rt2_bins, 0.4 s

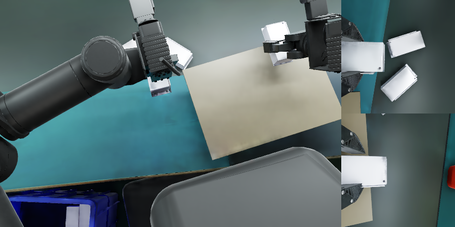R 403 -296 167, 42 2 -91, 4 -100 0, 52. L 403 34 138, 17 1 -98, 6 -100 0, 52. Camera 148 47 867, 18 -4 -98, -21 -98 0

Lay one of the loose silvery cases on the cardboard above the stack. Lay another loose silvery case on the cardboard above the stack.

0 104 108 127 127 127 130 165 103 89 134 128 128 128 165
